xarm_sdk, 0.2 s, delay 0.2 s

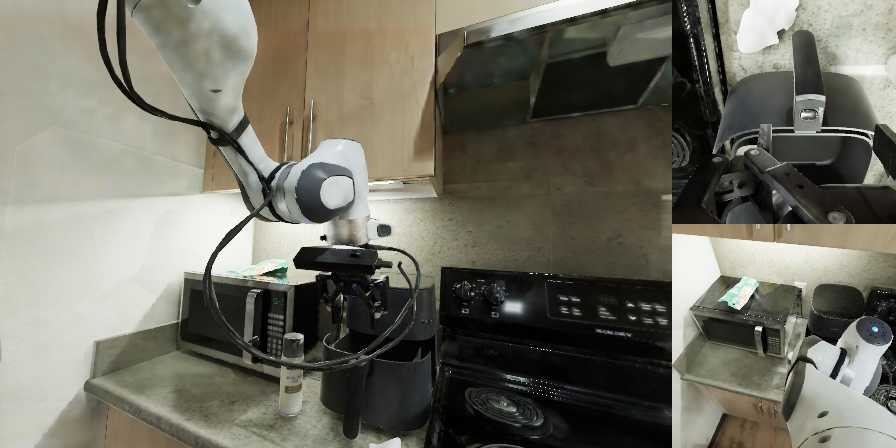R 498 -141 241, 31 -1 -95, 3 100 0, 76. Camera -25 -306 391, 92 38 8, 37 -93 4
arm.set_servo_cartesian([498.4, -140.9, 241.2, -179.9, 17.8, 178.4])
arm.set_gripper_position(732)

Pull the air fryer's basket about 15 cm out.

finish()
